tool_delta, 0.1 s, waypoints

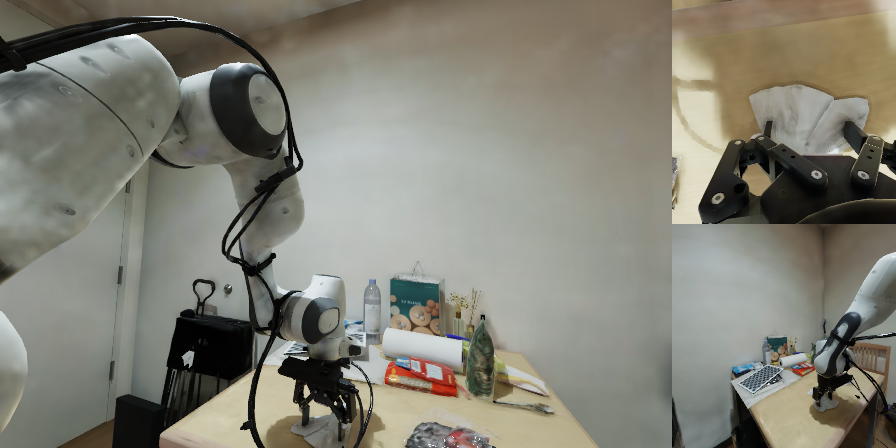R -19 419 641, -1 100 0, -89 -1 46, 88. Camera 422, 0 -8 100, 100 -3 0

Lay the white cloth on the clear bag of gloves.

R501500500501500501496
